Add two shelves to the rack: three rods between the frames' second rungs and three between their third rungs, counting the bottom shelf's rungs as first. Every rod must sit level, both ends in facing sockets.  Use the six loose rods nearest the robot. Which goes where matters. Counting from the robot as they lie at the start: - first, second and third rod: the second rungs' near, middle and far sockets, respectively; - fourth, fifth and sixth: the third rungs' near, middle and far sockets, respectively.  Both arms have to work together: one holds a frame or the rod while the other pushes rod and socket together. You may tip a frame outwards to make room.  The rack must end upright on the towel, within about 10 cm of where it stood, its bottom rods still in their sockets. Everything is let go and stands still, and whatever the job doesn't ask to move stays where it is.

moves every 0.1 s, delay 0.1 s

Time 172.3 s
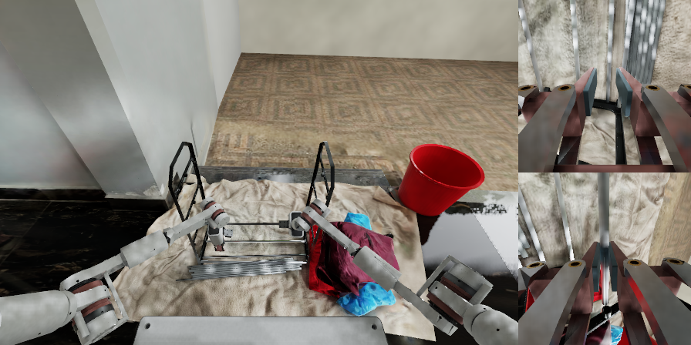C544 R532719395502584555499445584009e594640290 L460735375500599511504511401023e408634298 E500545

L493521495e506503496
L498508498e503501498
hold
hold
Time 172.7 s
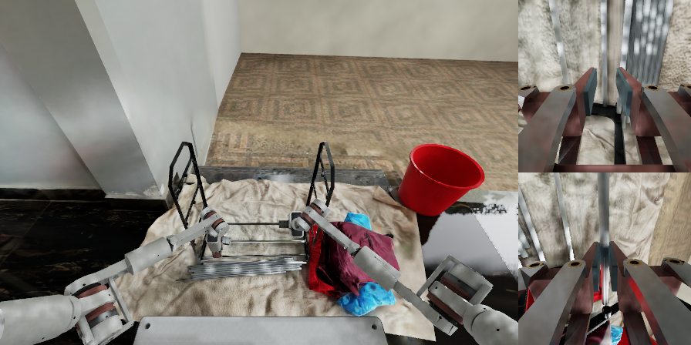C544 R532719395502584555499445584009e594640290 L458741373499599510502510401023e410635297 E500545

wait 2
L500504501500500500496
L500507502
L500508502
L500507502499500500500
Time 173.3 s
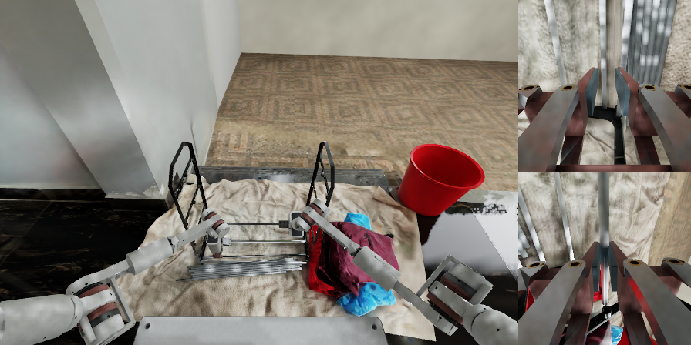C544 R532719395502584555499445584009e594640290 L458743374499599510502510401020e411635297 E500545

L500506501
L500505502
L500504501
L500504501499500500500
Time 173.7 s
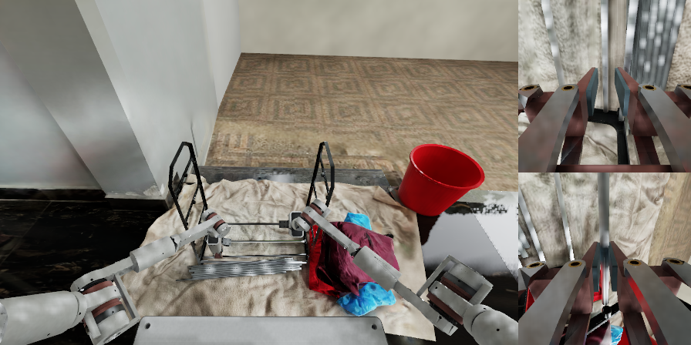C544 R532719395502584555499445584009e594640290 L458746374499600510502510400020e413634299 E500545

L500504501e503494508
L500503502
L499503502
L500503501
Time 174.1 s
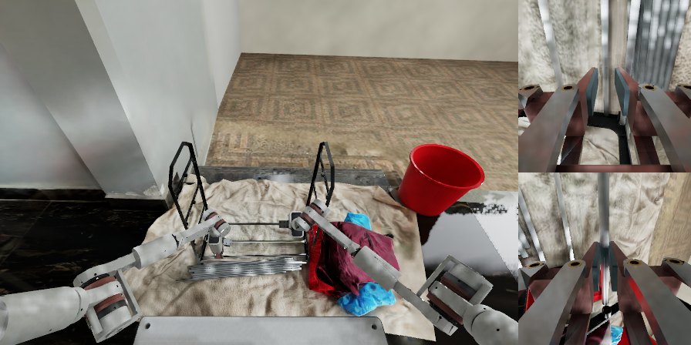C544 R532719395502584555499445584009e594640290 L458747375499600509501509400020e414632300 E500545

L500504501
L500504501499500500500
L500503501
L500503501
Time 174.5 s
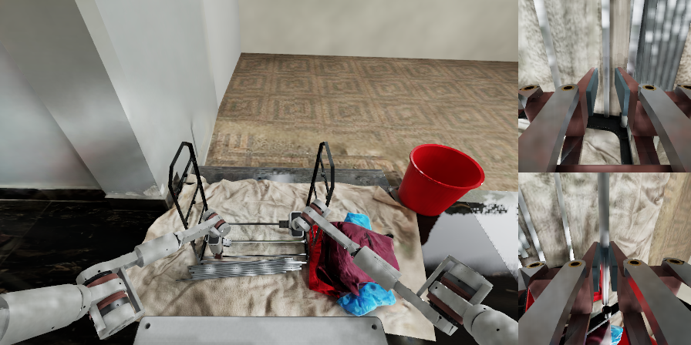C544 R532719395502584555499445584009e594640290 L458749375499600508502508400020e416631301 E500545

L500504501
L500503501
L500503501
L500502500e504494506
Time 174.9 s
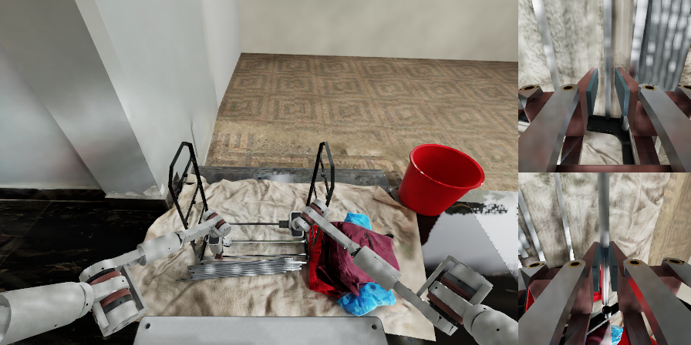C544 R532719395502584555499445584009e594640290 L458751376499600508502508400020e417630302 E500545

Le502495506
Le504496504
Le505497502
Le505497502
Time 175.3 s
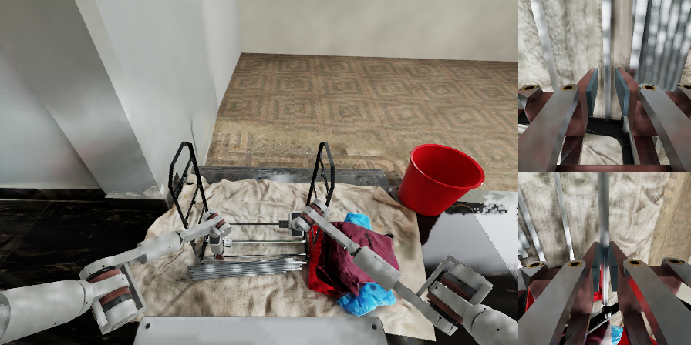C544 R532719395502584555499445584009e594640290 L459750375500600508501508400020e418629304 E500545

Le505497502
L500505501e509494505
L500509501e514492506
L499509501499500501481
L501509500499500500481e517490507
L502503501500500500491
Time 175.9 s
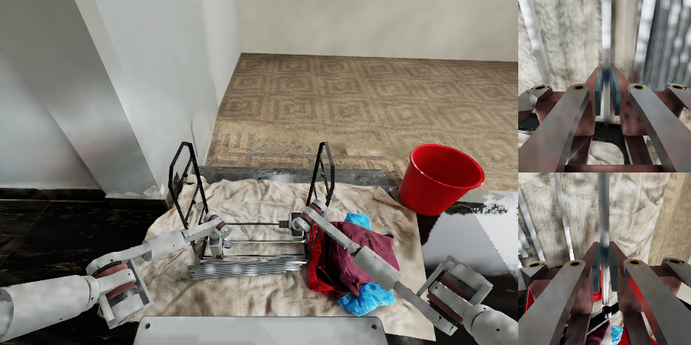C544 R532719395502584555499445584009e594640290 L458754377499600508502508400008e421627305 E500545

L499500500500500500493
L499496499500500500493
L499493499500500500493
L499489500
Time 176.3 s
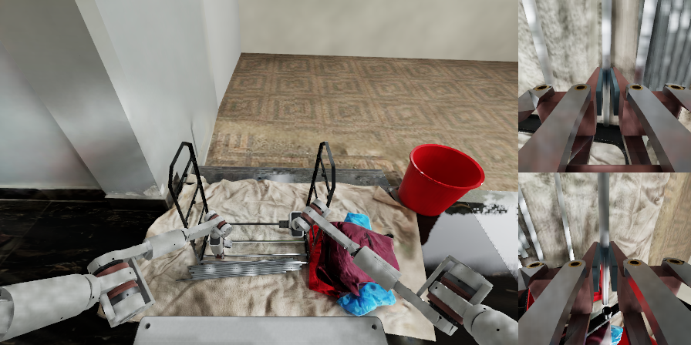C544 R532719395502584555499445584009e594640290 L458753376500600507501507400008e420627305 E500545

L499487500
L499492500
L499492501
L499488500
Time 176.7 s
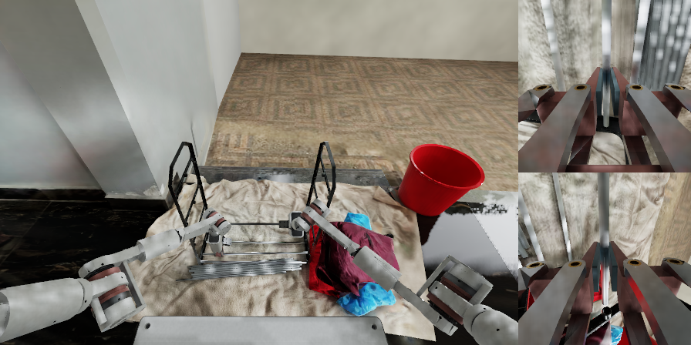C544 R532719395502584555499445584009e594640290 L458748376500600507501507400008e416629304 E500545

L499486501
L500490501
L500496501
hold
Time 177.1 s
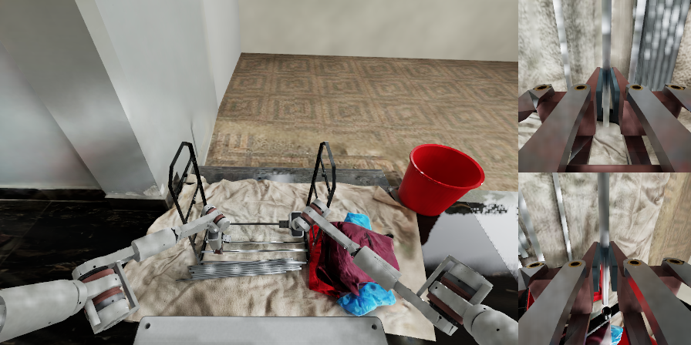C544 R532719395502584555499445584009e594640290 L458744377500600508501508400008e413630303 E500545

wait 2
L504499496
L508499492499498500493
L507499493
L503499491500498500493
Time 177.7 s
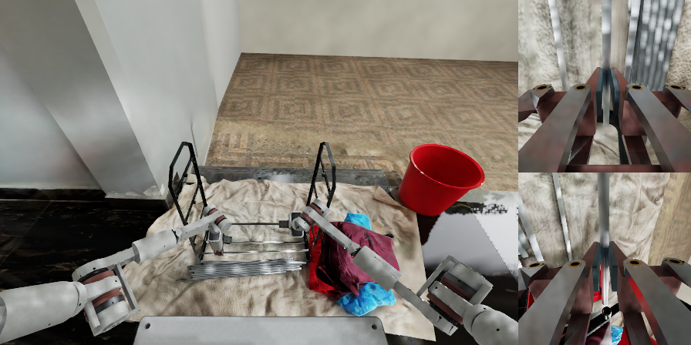C544 R532719395502584555499445584009e594640290 L460744374499600507503507400008e412631302 E500545

L502500487500497500493
L500501485499497500493
L500500487499497500493
L498500487500497500493e496511486
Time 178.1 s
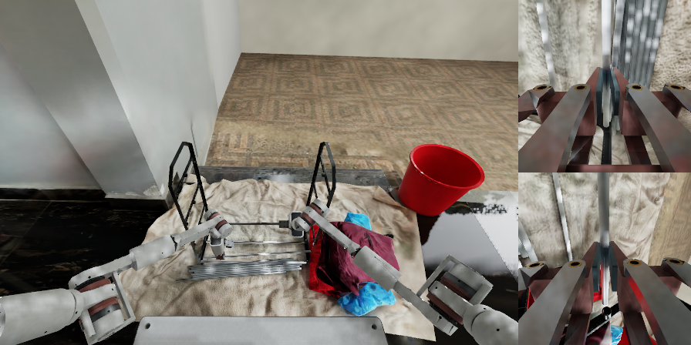C544 R532719395502584555499445584009e594640290 L461744369499600506508506401008e410634298 E500545

L496501486500497500493e495512484
L495502485499497500493
L495501488499497500493
L492501491
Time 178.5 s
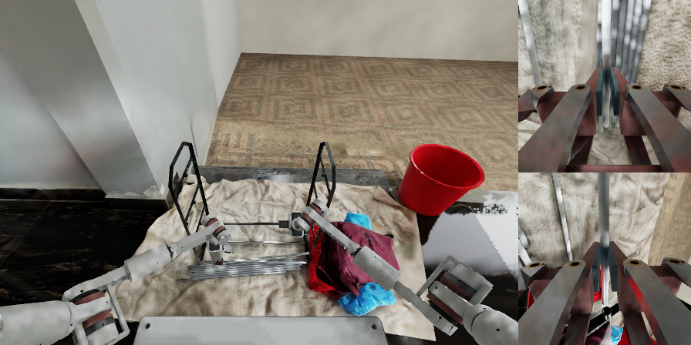C544 R532719395502584555499445584009e594640290 L459744363499600505512505401008e407638293 E500545

L488501492
L487501492499500500493
L487501492
L489501494
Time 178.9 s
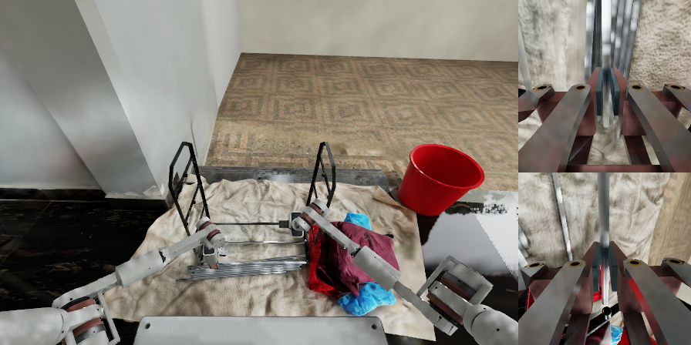C544 R532719395502584555499445584009e594640290 L454744360499600505513505401008e403640290 E500545

L492501491499501500493
L494501488
L494502487499501500493
L493502487
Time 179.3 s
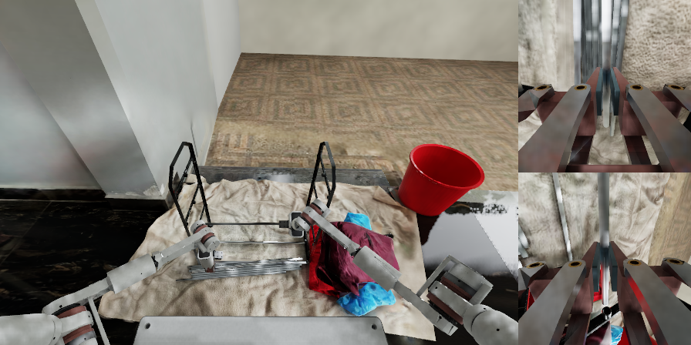C544 R532719395502584555499445584009e594640290 L451745356499600503512503401008e399641288 E500545

L494502487499501500493
L496502491
L497502491499501500493
L497502488
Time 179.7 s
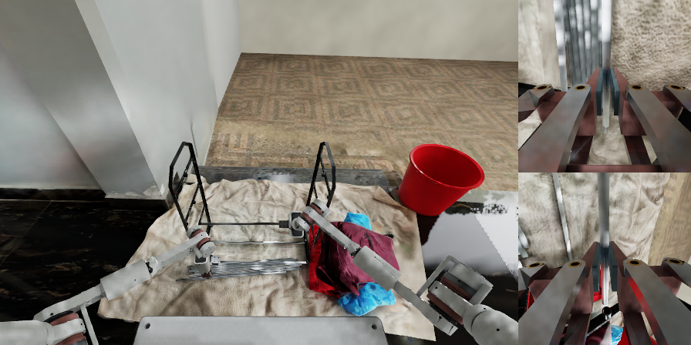C544 R532719395502584555499445584009e594640290 L449745352499600502511502401008e396643284 E500545

L496502487499502500493e496506487
L496503486e496506486
L497503486
L498502490499501500493
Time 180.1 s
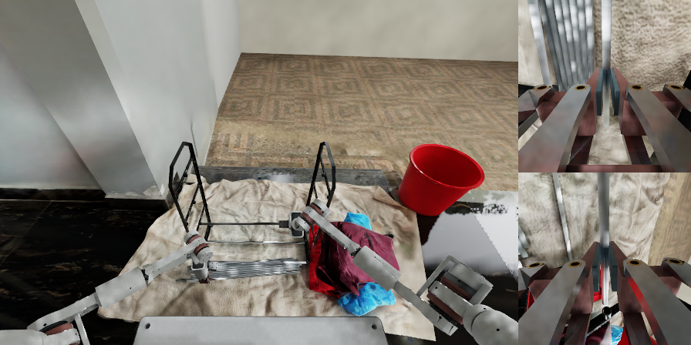C544 R532719395502584555499445584009e594640290 L448746346499600501509501400008e394645280 E500545

L497506493
L497511494500501500493
L497513494
L498508496500501500493
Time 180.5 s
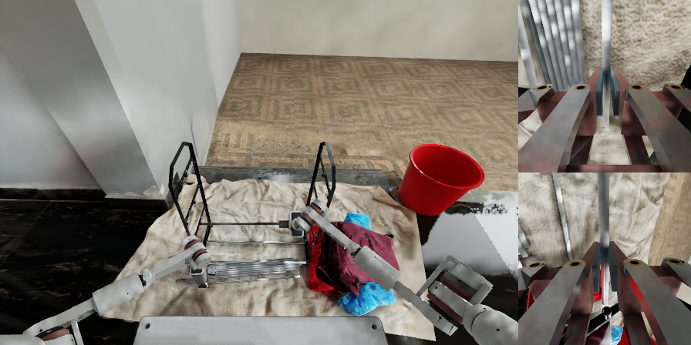C544 R532719395502584555499445584009e594640290 L447750343500600501508501400008e393645279 E500545

L499509498
L500512499
L500508499
L500503500500501500519
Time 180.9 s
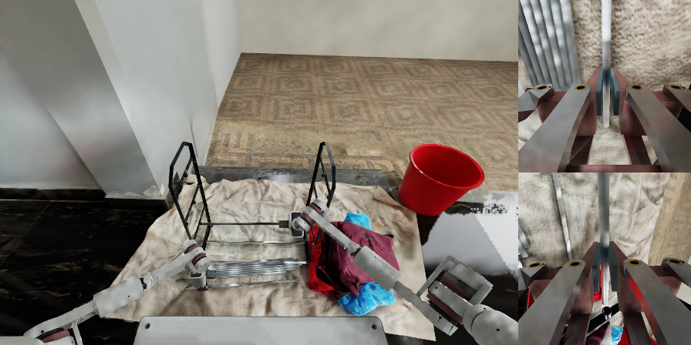C544 R532719395502584555499445584009e594640290 L446753343499600500508501400008e394646278 E500545

L499503500500501500519
L500500500500500500516
L500498500
L500493500
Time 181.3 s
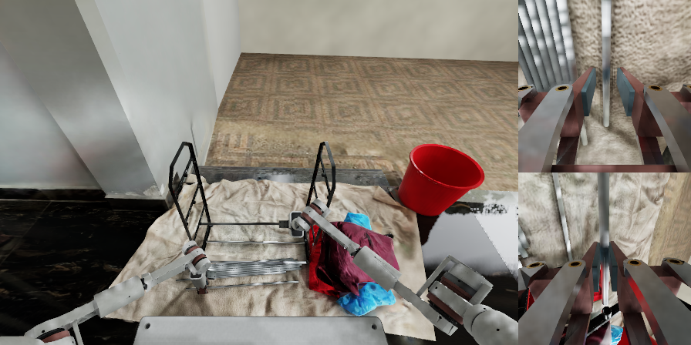C544 R532719395502584555499445584009e594640290 L446754343499600500507501400025e394646278 E500545

L500488500
L500486501
L500486500
L500486500
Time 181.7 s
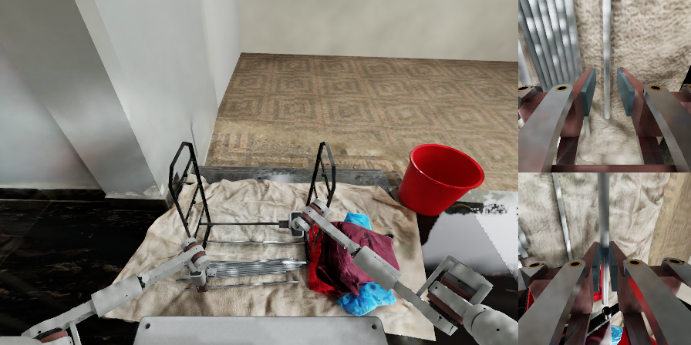C544 R532719395502584555499445584009e594640290 L447748343499600501506501400025e392645278 E500545

L500487500
L500487500
L500491500
L500496500
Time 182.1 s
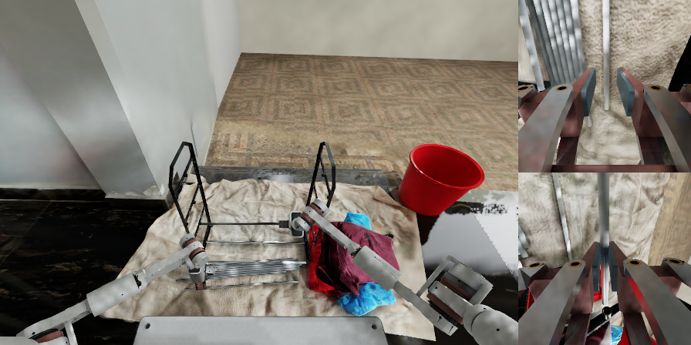C544 R532719395502584555499445584009e594640290 L447743343499600501506501400025e391645278 E500545

hold
hold
hold
L494499502501501497475
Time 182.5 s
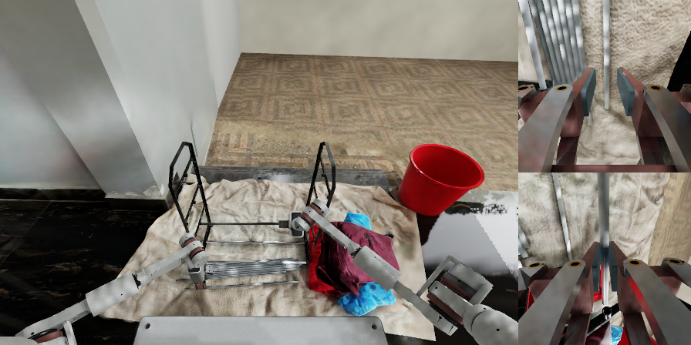C544 R532719395502584555499445584009e594640290 L447743343499600501506501400025e389645277 E500545

L489499503502501494475
L484499502502501494486
L485498502502501495500
L485498503502501495500
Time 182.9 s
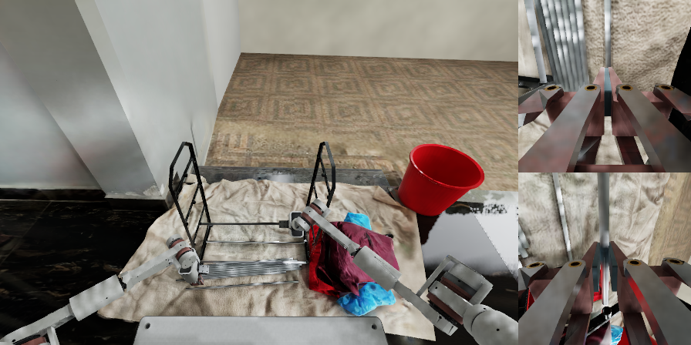C544 R532719395502584555499445584009e594640290 L442742344508600503505503400000e382645274 E500545

L490499501501501496500
L490499501502501496500
L488499502503501495500
L484499502502501495500
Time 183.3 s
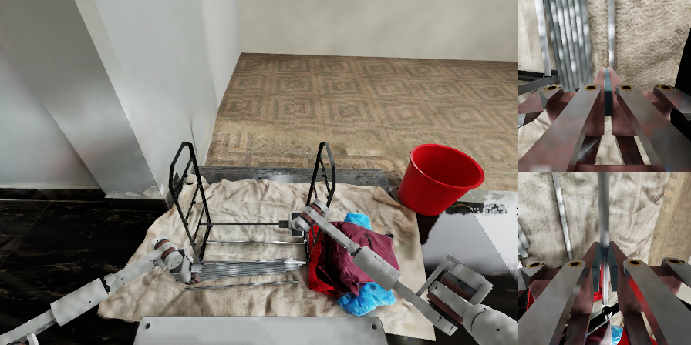C544 R532719395502584555499445584009e594640290 L438742344515599506504506400000e374644271 E500545

L485498502502501494500
L484498503502501494500
L490500501501500497500
L491499503502500496500
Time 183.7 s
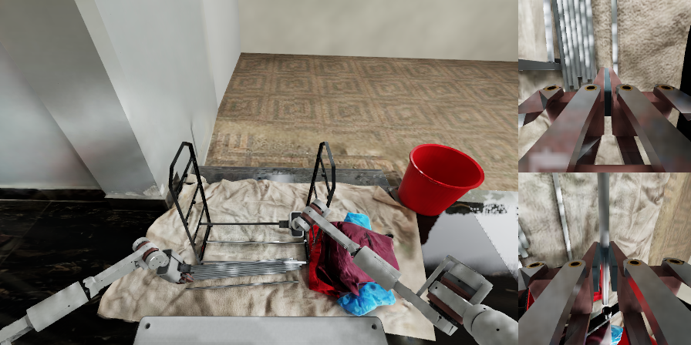C544 R532719395502584555499445584009e594640290 L432741345523597508503508400000e367642267 E500545

L489499505503502493500
L485500506503502493500
L485499506503501494500
L490499504501501496500
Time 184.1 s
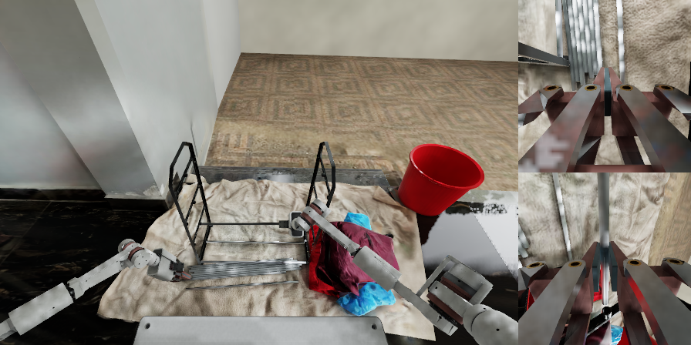C544 R532719395502584555499445584009e594640290 L429740348534593512501512401000e361640265 E500545

L493501507501501495500
L495502512503502493500
L494503513503502493500
L494502513502502493500
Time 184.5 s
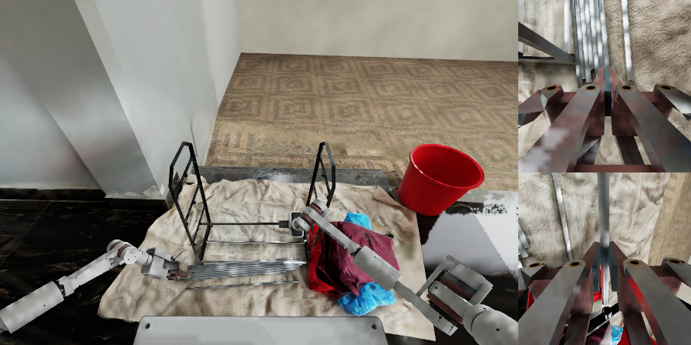C544 R532719395502584555499445584009e594640290 L427741351543589513499515401000e359638266 E500545

L496502514502501493500
L497502515503501494500
L498503514502502494500
L499503514502502494500
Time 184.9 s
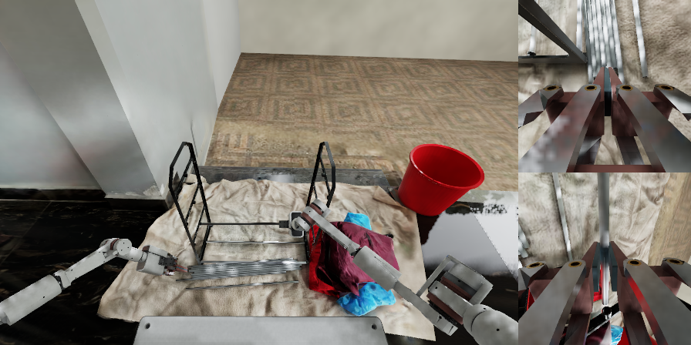C544 R532719395502584555499445584009e594640290 L425743356552584514498518402000e359637269 E500545

L499501511502501496500
L501502509501500497500
L502503509501500497500
L502502510501501498500
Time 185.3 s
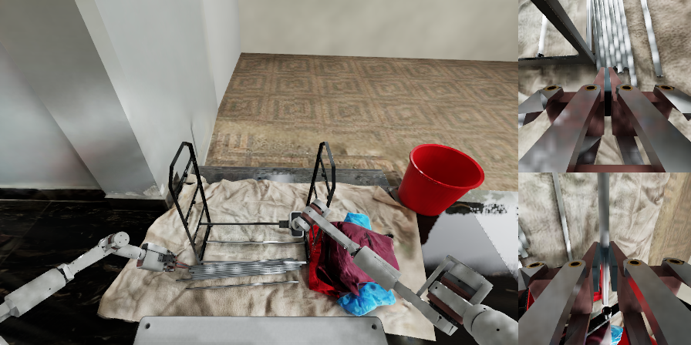C544 R532719395502584555499445584009e594640290 L426744361557581516498520402000e362637273 E500545

L502502508501501498500
L503502508
L502502507501500498500
L502501506
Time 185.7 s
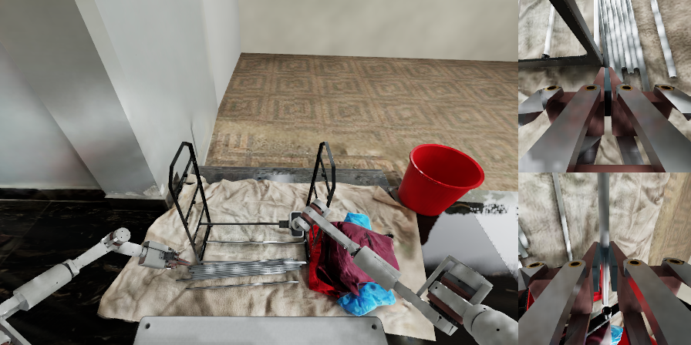C544 R532719395502584555499445584009e594640290 L426745364559579516497522403000e365637276 E500545

L501501505
L502501505500501499500
L502502505
L501501505
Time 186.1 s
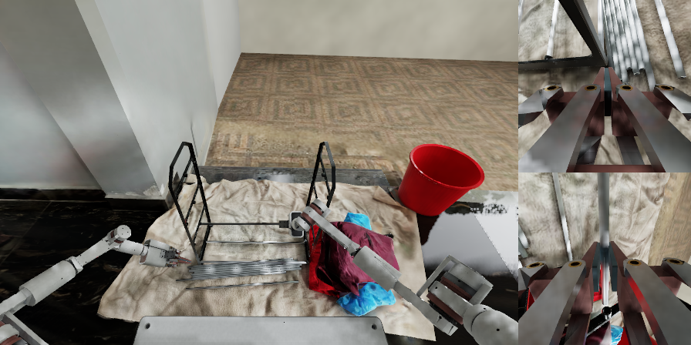C544 R532719395502584555499445584009e594640290 L427745366560578516497522403000e367637278 E500545

L501501504501500499500
L502501503
L502501503
L502501504
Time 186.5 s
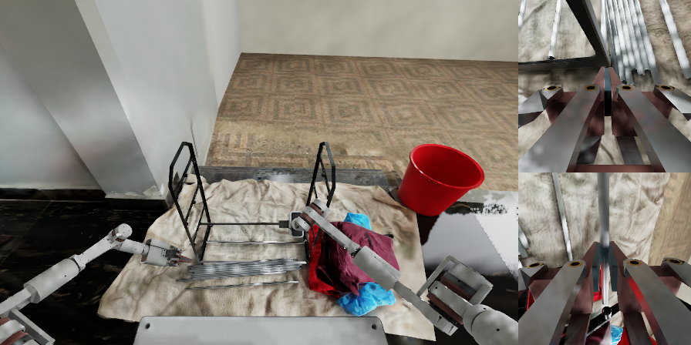C544 R532719395502584555499445584009e594640290 L428746367561578516497523403000e369637280 E500545

L501501504501501500500
L501501504
L501501504
L502501504500500499500
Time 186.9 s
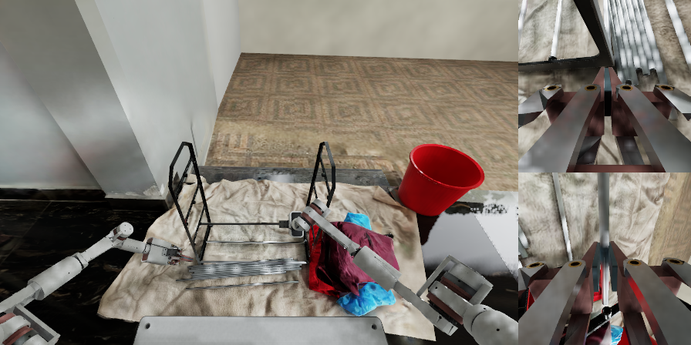C544 R532719395502584555499445584009e594640290 L428747369561578517497524403000e371637282 E500545

L502501503
L501501503
hold
hold
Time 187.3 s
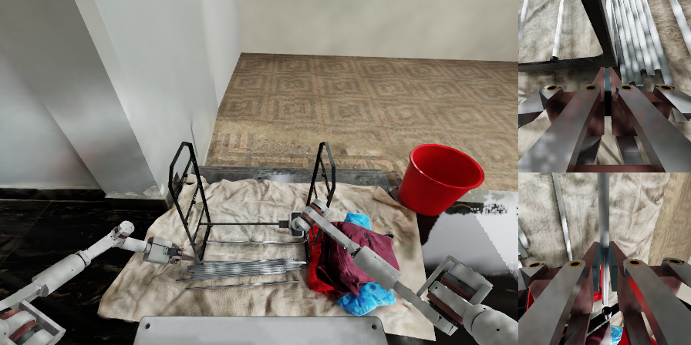C544 R532719395502584555499445584009e594640290 L429747370561577517497524403000e372636283 E500545

hold
hold
L503500500
L505501500
L505502500
